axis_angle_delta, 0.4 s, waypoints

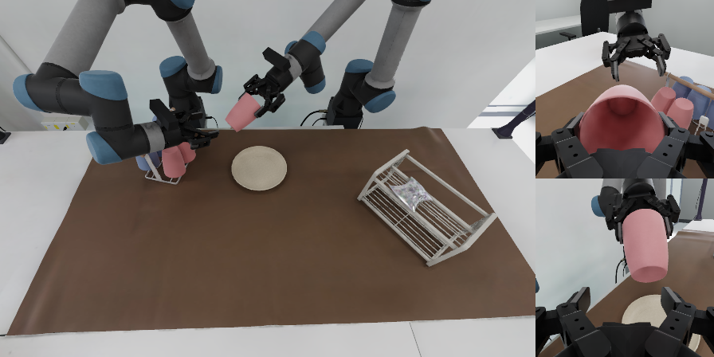R 436 -195 294, -64 70 -33, 76 63 -13, 78. L 379 -70 310, 56 -72 -41, -79 -62 0, 75. Camera 985 -38 801, -57 3 -82, 3 100 2

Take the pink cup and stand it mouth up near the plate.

right position: -4.5 -5.4 -1.8; rotation: -0.75 -0.66 0.03 38.7; gripper: 7.9
left position: -7.3 9.3 -4.2; rotation: 0.79 0.61 -0.01 29.3; gripper: 3.5
